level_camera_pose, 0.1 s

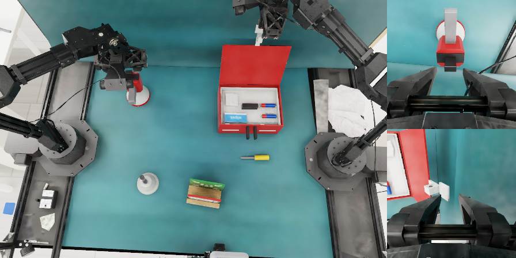R 204 663 579, -7 95 31, 3 -31 95, 29. L -217 792 490, -2 99 12, -100 -1 -6, 40. Camera 988, 0 94 34, 100 0 0
R551666395493595531503469595029 L446698373498599512400499494040

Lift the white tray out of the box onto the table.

R551665381483594530504471596034
